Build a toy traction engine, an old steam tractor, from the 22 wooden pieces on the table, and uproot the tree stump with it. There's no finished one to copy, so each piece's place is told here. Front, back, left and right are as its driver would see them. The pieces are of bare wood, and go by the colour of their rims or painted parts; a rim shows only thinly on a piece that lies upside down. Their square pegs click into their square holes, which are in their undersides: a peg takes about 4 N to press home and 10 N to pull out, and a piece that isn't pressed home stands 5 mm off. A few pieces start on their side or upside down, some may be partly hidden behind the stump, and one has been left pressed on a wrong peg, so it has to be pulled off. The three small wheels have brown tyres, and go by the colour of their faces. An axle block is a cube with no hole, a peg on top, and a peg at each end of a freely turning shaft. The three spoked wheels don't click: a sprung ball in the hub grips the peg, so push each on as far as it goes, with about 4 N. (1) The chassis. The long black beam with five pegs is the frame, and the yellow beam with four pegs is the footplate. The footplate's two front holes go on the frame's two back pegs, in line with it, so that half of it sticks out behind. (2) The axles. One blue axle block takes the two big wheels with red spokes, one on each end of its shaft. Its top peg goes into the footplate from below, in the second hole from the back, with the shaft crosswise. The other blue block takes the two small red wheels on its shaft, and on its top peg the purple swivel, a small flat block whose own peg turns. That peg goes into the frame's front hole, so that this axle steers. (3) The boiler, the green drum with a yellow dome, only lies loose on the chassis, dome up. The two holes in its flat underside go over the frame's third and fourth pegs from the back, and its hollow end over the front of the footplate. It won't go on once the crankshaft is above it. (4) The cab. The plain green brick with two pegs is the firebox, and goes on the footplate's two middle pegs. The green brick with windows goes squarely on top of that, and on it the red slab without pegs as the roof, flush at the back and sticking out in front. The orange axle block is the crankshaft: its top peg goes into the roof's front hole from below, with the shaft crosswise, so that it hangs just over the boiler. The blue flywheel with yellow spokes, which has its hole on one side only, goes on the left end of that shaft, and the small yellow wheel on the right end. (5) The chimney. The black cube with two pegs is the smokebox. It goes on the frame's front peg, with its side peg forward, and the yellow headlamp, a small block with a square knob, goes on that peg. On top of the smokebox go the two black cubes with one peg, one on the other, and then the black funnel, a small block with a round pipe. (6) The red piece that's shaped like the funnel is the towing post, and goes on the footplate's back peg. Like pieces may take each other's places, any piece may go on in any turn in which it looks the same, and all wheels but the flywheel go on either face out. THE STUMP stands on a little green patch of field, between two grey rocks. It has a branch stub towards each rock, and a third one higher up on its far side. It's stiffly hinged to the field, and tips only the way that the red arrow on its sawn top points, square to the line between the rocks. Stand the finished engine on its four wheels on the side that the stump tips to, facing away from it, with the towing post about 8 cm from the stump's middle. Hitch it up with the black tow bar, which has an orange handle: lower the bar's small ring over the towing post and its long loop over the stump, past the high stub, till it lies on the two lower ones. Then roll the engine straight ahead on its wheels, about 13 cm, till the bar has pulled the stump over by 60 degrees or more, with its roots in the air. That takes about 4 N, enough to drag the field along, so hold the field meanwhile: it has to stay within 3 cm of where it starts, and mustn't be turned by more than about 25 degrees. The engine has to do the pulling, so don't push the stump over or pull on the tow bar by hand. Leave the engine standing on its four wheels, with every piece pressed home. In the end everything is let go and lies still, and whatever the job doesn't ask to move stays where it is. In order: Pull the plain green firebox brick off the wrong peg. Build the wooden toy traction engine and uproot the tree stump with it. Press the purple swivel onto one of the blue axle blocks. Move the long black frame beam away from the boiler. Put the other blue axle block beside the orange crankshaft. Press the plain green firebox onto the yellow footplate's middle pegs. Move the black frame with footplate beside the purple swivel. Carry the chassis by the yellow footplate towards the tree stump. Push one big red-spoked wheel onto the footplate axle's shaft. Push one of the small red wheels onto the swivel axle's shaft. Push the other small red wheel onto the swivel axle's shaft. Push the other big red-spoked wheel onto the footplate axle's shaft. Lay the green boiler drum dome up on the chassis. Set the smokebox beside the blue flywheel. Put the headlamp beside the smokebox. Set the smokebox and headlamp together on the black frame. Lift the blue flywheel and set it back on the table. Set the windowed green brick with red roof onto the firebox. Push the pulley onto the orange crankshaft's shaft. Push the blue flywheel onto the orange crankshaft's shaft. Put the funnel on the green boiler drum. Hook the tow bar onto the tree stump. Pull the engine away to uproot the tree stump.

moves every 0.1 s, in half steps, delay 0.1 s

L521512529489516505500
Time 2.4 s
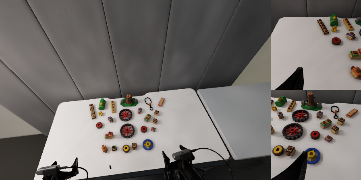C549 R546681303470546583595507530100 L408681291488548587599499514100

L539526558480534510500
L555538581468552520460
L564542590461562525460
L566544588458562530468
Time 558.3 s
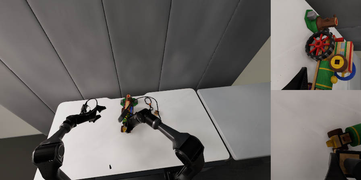C549 R485694348454586524549502587031 L437698374559553561552417522090

R638474608499600498490
R641490608499602498490
R639508609502602499490
R639524609503600500490
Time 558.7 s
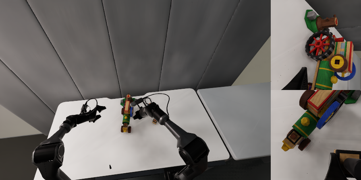C549 R506690366475586544588501548031 L437698374559553561552417522090

R633552604501596502490
R628570600503592500490
R616590594503584500490
R606602587503578500490
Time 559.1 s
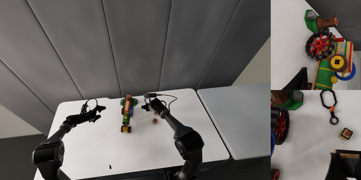C549 R527699382502586550600500495031 L437698374559553561552417522090

R589620574503564500490
R576634566503554500490
R554622548503538500490
R537604535501526502490
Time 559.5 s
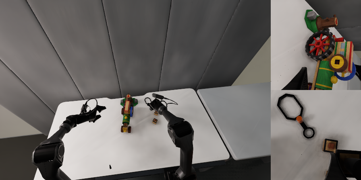C549 R541720393521587546592499460031 L437698374559553561552417522090

R520558520503514500490
R512524513503506500490
R509504509
R507500507
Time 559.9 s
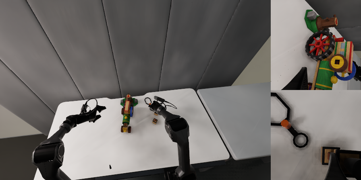C549 R544730395524587544588500452031 L437698374559553561552417522090

R507500507
R509500506
R506500505
R504502502
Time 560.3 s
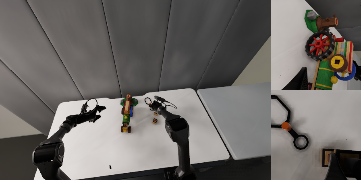C549 R545729396524586544588500452031 L437698374559553561552417522090

hold
hold
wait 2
R491508504500498500490
R483516510501496502490
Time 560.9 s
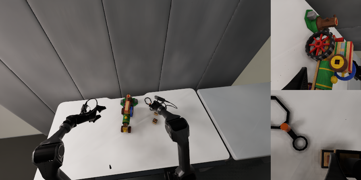C549 R545730396524586544588500452031 L437698374559553561552417522090

R481518508
R481514504
R486510500
R487508499
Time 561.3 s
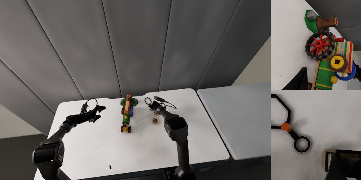C549 R544733397524586545588500452031 L437698374559553561552417522090

R487506499
R488508497
R489508495
R490506497
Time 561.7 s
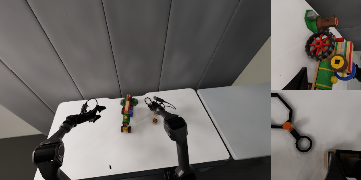C549 R543734397524586545588501452031 L437698374559553561552417522090

R492506496
R494506495
R494504495
R494502495
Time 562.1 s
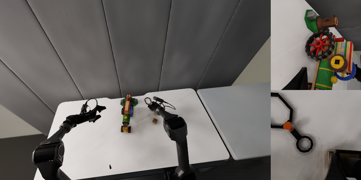C549 R543734398524586545588501452031 L437698374559553561552417522090

R494502495
R497504495
R499504496
R502502496
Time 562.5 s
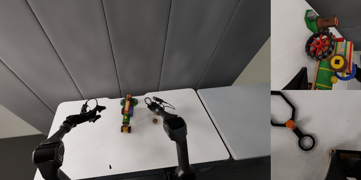C549 R542734397523586546588501453031 L437698374559553561552417522090

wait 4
R500500500
hold
hold
R501502502
hold
hold
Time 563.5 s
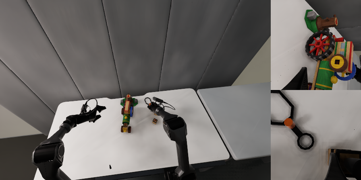C549 R542735397523586545588501453031 L437698374559553561552417522090

R500504500
R500504500
R500504500
R500506500
R500506500
R500506500499500498490
R500504500
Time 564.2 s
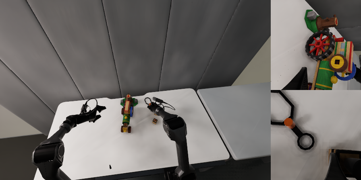C549 R542735397523586545588501453031 L437698374559553561552417522090

R500504500
hold
hold
hold
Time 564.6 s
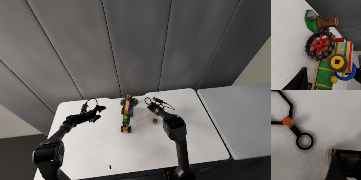C549 R542736397524586545588500453031 L437698374559553561552417522090

hold
R500504500
R500506500
R500512500
R500516500
R499512498
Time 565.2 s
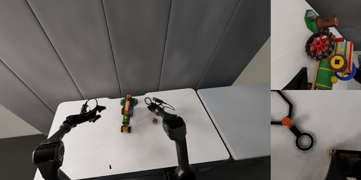C549 R542737397524586545588500453031 L437698374559553561552417522090

R499512498
R499512496
R499512496
R499512496
R499512496
R499512496
R499510496
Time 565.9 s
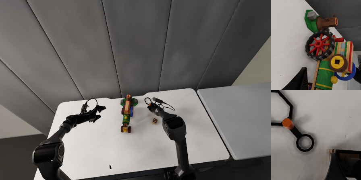C549 R542737397524585546588500453031 L437698374559553561552417522090

R499508496
R500506497
R500506497
R500506497
R500504497
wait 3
R502484499
R503466500
R502462499
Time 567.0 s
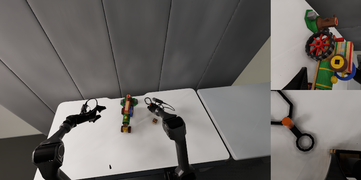C549 R542738397524586546589500454031 L437698374559553561552417522090

R498456501
R497422475504504499490
R494388453506506498490
R486392412506508498490
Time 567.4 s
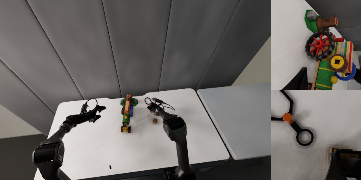C549 R541734394524587544589499454031 L437698374559553561552417522090

R479414385506512501490
R484450416506510501490
R494472460506506501490
R498482497507502500490
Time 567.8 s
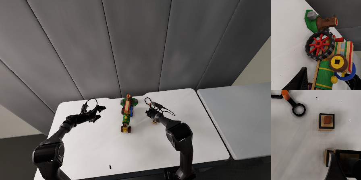C549 R537726377525587541587499450031 L437698374559553561552417522090

R499486508510502500490
R499480513510500500490
R499478513510500500490
R499476513507500500490
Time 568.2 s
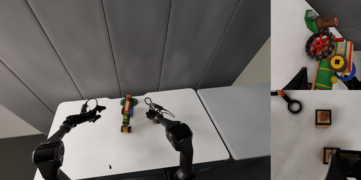C549 R538727376527587541586498449031 L437698374559553561552417522090

R499476513507500500490
R499476513507500500490
R499476513507500500490
R499476513506500501490
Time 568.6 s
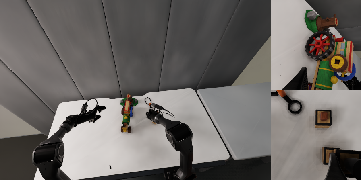C549 R538727376527587542586498449031 L437698374559553561552417522090

R498478511
R497482510
R499486506
R501494502
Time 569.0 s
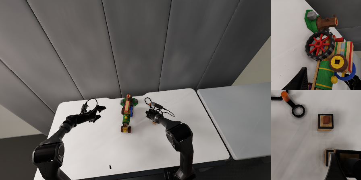C549 R537725377526586544586500449031 L437698374559553561552417522090

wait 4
R500502497
R499506496
R498508497
R498510497
R498512497
R497514495
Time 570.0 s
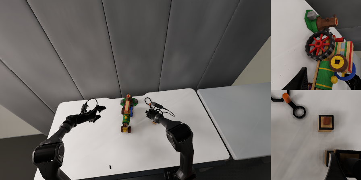C549 R537725378526586544586500449031 L437698374559553561552417522090

R497516495
R499516496
R501516494
R501516494
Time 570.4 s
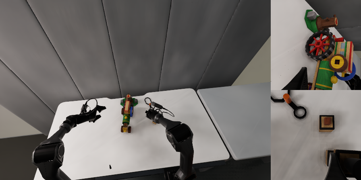C549 R537725378526586545586501449031 L437698374559553561552417522090

R501516494
R501516494
R499514496
R499510498
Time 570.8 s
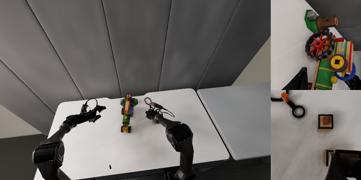C549 R537725377526586544586500449031 L437698374559553561552417522090

R499506498
hold
hold
hold
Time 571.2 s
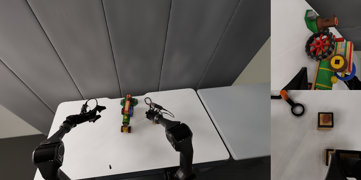C549 R537726377526586544586500449031 L437698374559553561552417522090

hold
R504494502
R508486504
R509486506
R508484504
R502488506
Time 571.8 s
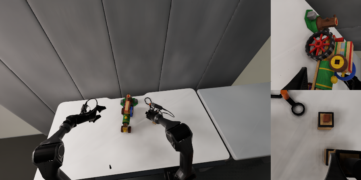C549 R537726377526586544587499450031 L437698374559553561552417522090

R496490505
R493492505
R492494503
R492496503
R495498503
R495500503
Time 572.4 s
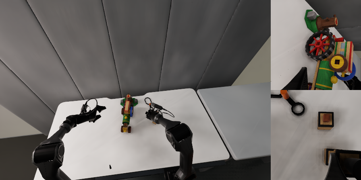C549 R537727377526586544586499450031 L437698374559553561552417522090

R498502504
hold
hold
R500496503
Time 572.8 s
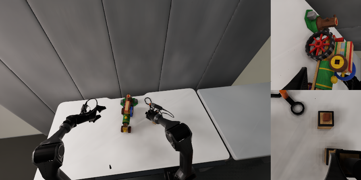C549 R537727377526586543586499449031 L437698374559553561552417522090

R498496504
R500496503
R500496503
R500496503
R500496503
R500496503
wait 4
R500500500
R500502500
hold
hold
R500502500
R500504500
R500504500
R499504498
R499506498
R500508497
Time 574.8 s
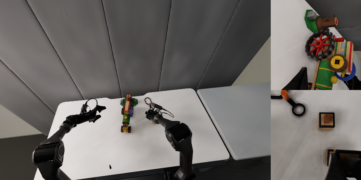C549 R537727377526586544586500449031 L437698374559553561552417522090

R500510497
R500510497
R500508497
R502506496
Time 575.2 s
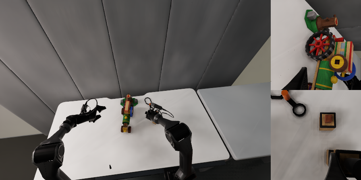C549 R537727378526586544586500449031 L437698374559553561552417522090

R502504496
R502504496
R502508496500500500490
R501512494
R501516494
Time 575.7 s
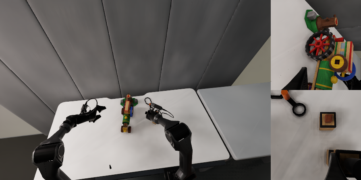C549 R537728377526586545586500449031 L437698374559553561552417522090

R500518497
R500512497
R500508497
R500504497
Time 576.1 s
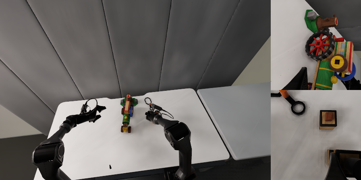C549 R537730377526586545586501449031 L437698374559553561552417522090

R500502497
R500502497
R500502497
R500502497
R500502497
R500502497
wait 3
R500482500503500500490
R501464502
R487420495499488496490
R471376491495476493490
R440354481485452493490
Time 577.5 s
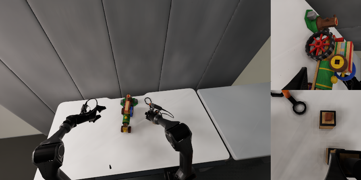C549 R536725377526586545588499452031 L437698374559553561552417522090

R416352472475432493490
R393374461469410495490
R381392454467396499490
R380416453473388504490
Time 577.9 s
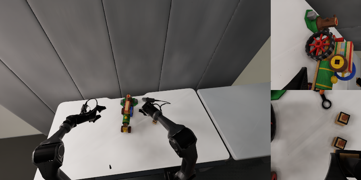C549 R522704373512591540599491489031 L437698374559553561552417522090

R379430454480382510490
R381446457490380514490
R382456459497380520490
R386472464503382522490
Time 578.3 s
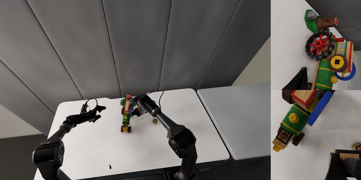C549 R502694367484595529585499552031 L437698374559553561552417522090

R388480467507382524490
R389498469517384527490
R393514471522386531490
R422524480519420526490
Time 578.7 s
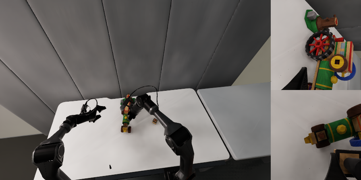C549 R485693361458590511535505594031 L437698374559553561552417522090

R450530489513456518490
R475518496505484511490
R486502500505496507490
R490492503503498505490
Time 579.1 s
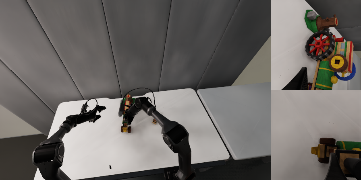C549 R478699358449586503508501600031 L437698374559553561552417522090

R491490501502498506490
R491490501
R492490503
R494492502
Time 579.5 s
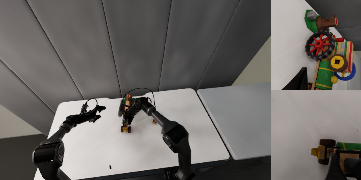C549 R478699358448586503508501600031 L437698374559553561552417522090

R497494502
R497494502
R498496501
hold
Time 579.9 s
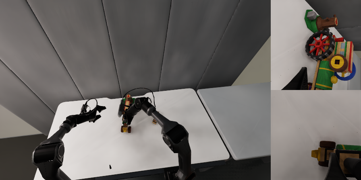C549 R477698358447585503507501600031 L437698374559553561552417522090

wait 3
R501500502500502500490
R502502503500504500490
R500504503
R498506497
R499510496
R499512496
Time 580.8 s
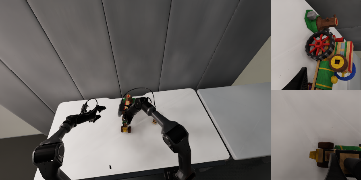C549 R477698359447584505508500600031 L437698374559553561552417522090

R500512493
R500512493
R500512493
R501508494
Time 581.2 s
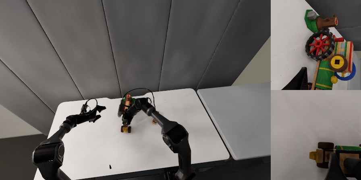C549 R476699359447584505508499600031 L437698374559553561552417522090

R501508494
R501508494
R501508494
R502506496
R500504497
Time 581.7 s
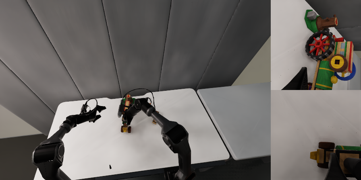C549 R476700359447585505508500600031 L437698374559553561552417522090

hold
hold
hold
R506494501
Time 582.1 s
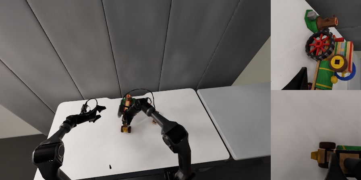C549 R476700358447585504509501600031 L437698374559553561552417522090

R510486503
R512486503
R510484503
R504486502
R498488501
R497492500
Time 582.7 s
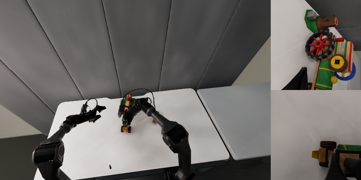C549 R477700358447585503509501600031 L437698374559553561552417522090

R497496500
R498498501
R498500501
R498502501
R498502501
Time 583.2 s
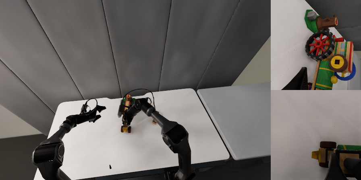C549 R477700358447585504509501600031 L437698374559553561552417522090

hold
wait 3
R500502500
hold
hold
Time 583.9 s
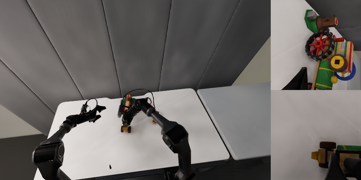C549 R476700358447585504510501600031 L437698374559553561552417522090

R500502500
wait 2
R500502500
hold
R500502500500498500490
R500502500
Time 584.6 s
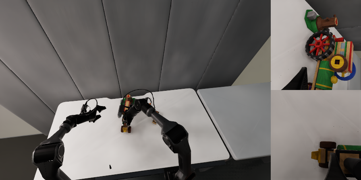C549 R476701358447585504509501600031 L437698374559553561552417522090

R498502501
R500504500
R500506500
R500506500
R500508503497500500490
R500508503
